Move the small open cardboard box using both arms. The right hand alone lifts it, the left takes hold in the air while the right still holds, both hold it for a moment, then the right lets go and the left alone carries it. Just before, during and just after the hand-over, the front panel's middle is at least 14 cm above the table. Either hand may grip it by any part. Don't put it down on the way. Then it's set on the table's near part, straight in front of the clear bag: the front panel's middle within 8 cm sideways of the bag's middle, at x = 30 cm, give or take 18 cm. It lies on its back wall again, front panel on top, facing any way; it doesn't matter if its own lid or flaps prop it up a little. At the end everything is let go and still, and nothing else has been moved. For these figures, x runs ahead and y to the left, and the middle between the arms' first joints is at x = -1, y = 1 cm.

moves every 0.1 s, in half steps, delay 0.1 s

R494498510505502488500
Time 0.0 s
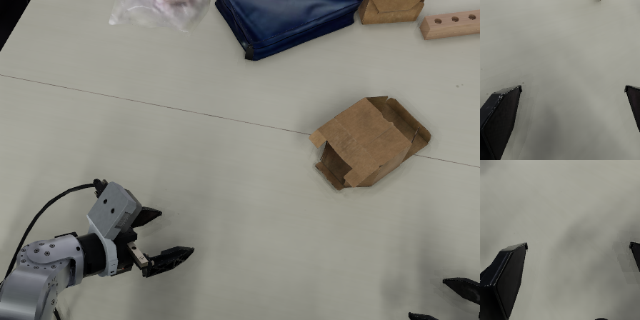C563 R561659282435555552575533557080e581630215 L478658305576551540560467427080e439634243

R490496519511504477500
R478490530519504458493
R472488539524506447493
R468486545527506440491
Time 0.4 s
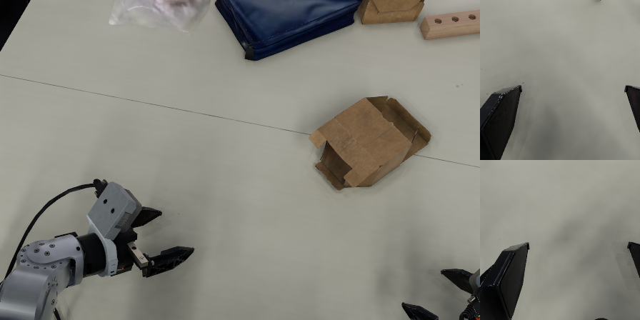C563 R559658286447561559581516556076e580631216 L478658305576551540560467427080e439634243

R468486547526508438494
R469488544526510436493
R471492542526510436495
R472498539523510435493
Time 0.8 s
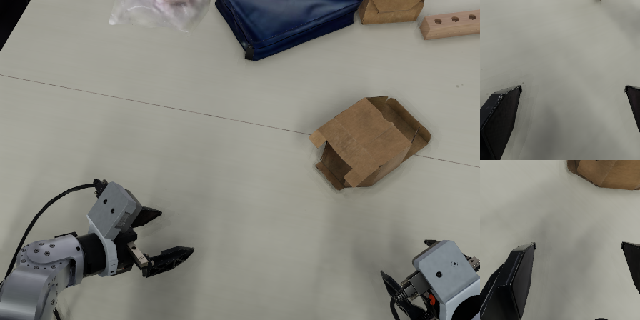C563 R553655295474564572582476551066e579634225 L478658305576551540560467427080e439634243

R474500539523510435494
R474500539525510432492
R476502539525510432495
R477502541527510432493
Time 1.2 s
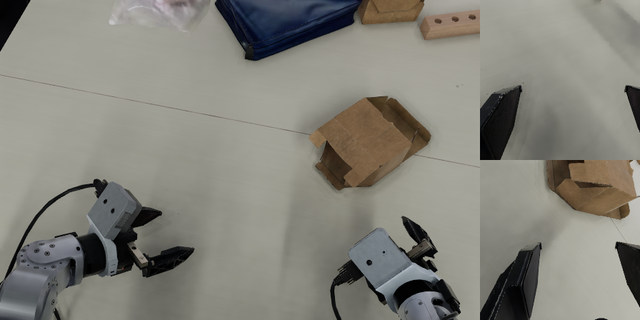C563 R547653303502556583568439540057e572637240 L478658305576551540560467427080e439634243

R477504541525512432495
R469506542523512433492e446480583
R466514537518512436494e432488568
R470516536520510436493
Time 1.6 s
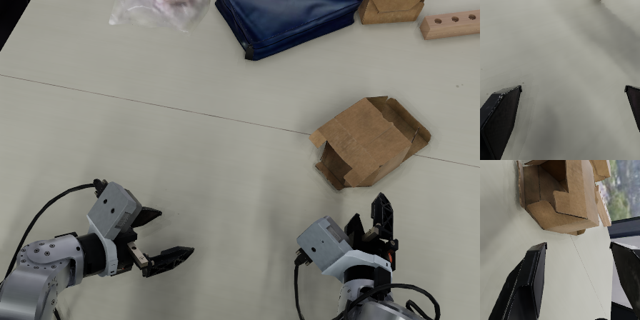C563 R543653312526534590540411522048e563636253 L478658305576551540560467427080e439634243

R477506541525510434495
R482496537524506447495
R486492528521504458500
R494490516513502476500
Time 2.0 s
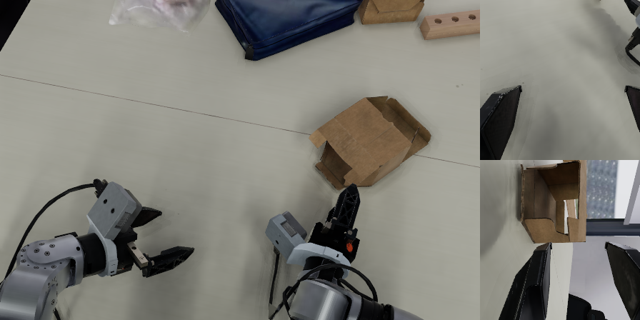C563 R538656318540514591510401511040e552636259 L478658305576551540560467427080e439634243

R492488510509500487500
R494486508507498496500
R491486506505496497500
R489486505506496499500
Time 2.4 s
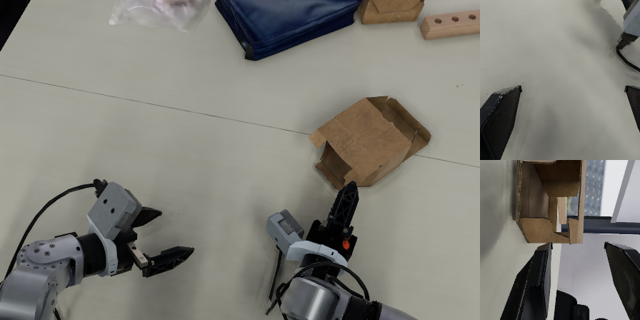C563 R539656319542509590503400509040e549636260 L478658305576551540560467427080e439634243

R489486505506496499500
R493490504504496499500
R495494503
R496498501
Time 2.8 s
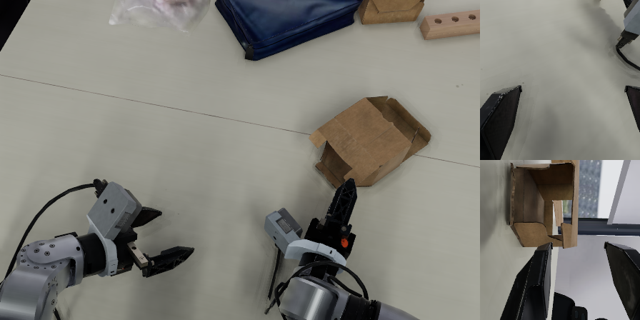C563 R538655319541507591502400507040e549636260 L478658305576551540560467427080e439634243

hold
hold
R509500519
R517500537
R526498556
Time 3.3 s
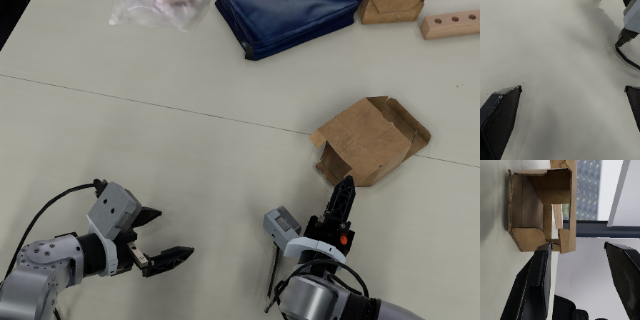C563 R538654321540507592503400506040e549634261 L478658305576551540560467427080e439634243

R531500562
R531502560
R531504552
R527504543
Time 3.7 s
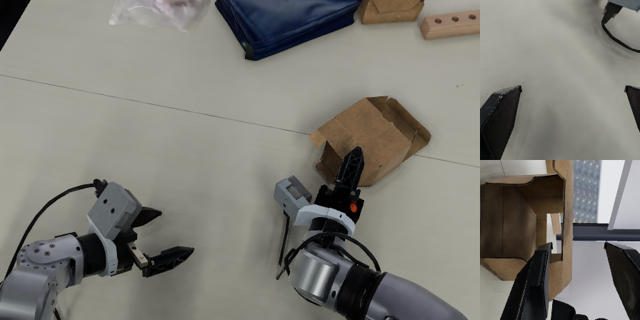C563 R542653332540507591503400506040e548628266 L478658305576551540560468427080e439634243

R523500538
R523500527501504498480
R521498518501504498480
R514496509501502498469
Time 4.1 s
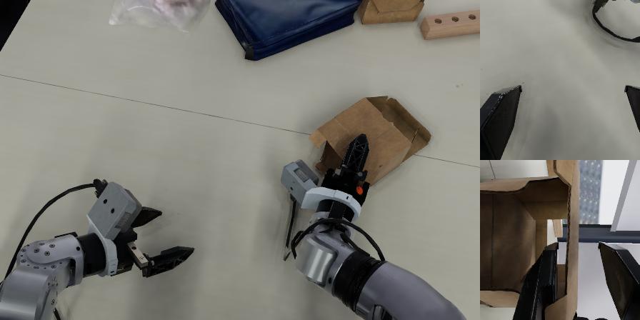C563 R545654337540508591504400507026e546626267 L478658305576551540560467427080e439634243

R509494504501502498478
R509494502501502498492
R509496502
R509496502
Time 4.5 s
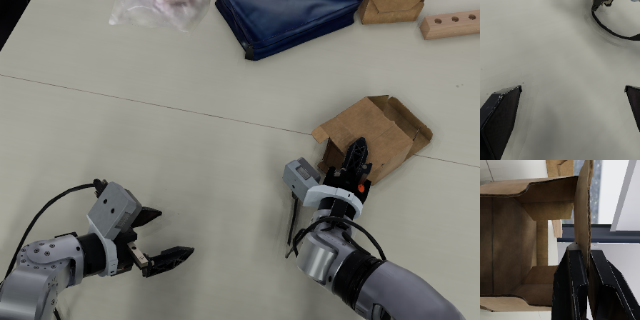C563 R545654338540507591503400506002e545626267 L478658305576551540560467427080e439634243

R507498502
R504498501
R504498501
hold
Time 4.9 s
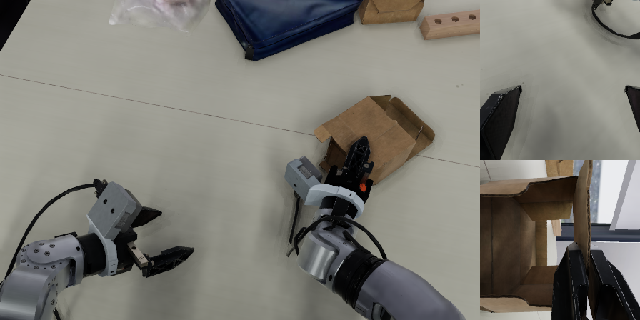C563 R546654338541507591503400506002e546626268 L478658305576551540560467427080e439634243

hold
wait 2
R494476491500490500499
R488452482500480500499
R473444465500460502499
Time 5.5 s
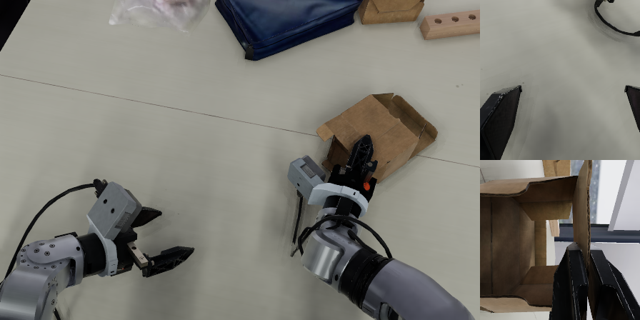C563 R547651338539506592501400506001e550624267 L478658305576551540560467427080e439634243

R451450452501444504499
R443460442501432504499
R436466439499428506499
R438470437499428506499
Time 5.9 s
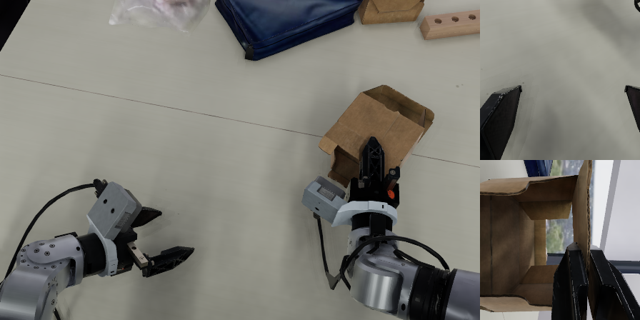C563 R544642331510505599499400505001e567616264 L478658305576551540560467427080e439634243

R441474436499428506499
R441478434499426506499
R443478433499426506499
R444478431499426504499 L506482507504510499495
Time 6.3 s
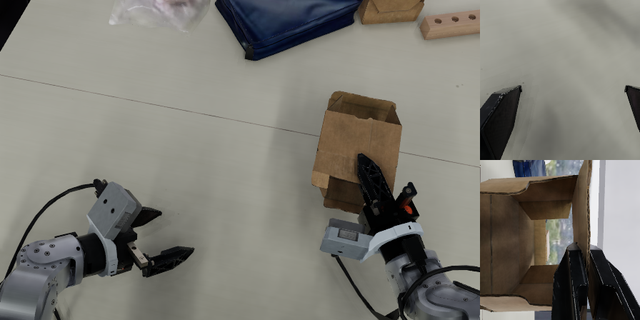C563 R537636321469503595498400503001e578605257 L478658305576551540560468427080e438633244

R448478430499428504499 L513464513508520500495
R453478431499428502499e521482466 L524438523515536501489
R459478434499430502499e512488474 L531424526518548500491
R459472434500430502499 L532416529520554499487
